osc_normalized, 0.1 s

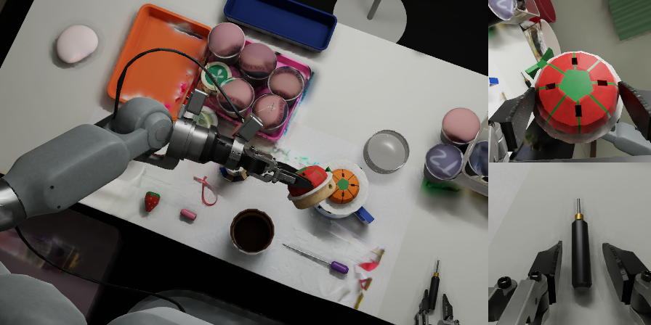R 265 -339 19, 81 12 -57, 15 -99 0, 39. L 348 6 270, 4 -98 -19, -31 -19 93, 72. Camera 141 41 1317, 19 7 -98, 36 -93 0

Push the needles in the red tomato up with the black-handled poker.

[0.014, -0.002, -0.009, 0.000, 0.000, 0.000, 0.23, 0.000, 0.000, 0.000, 0.000, 0.000, 0.000, 0.38]
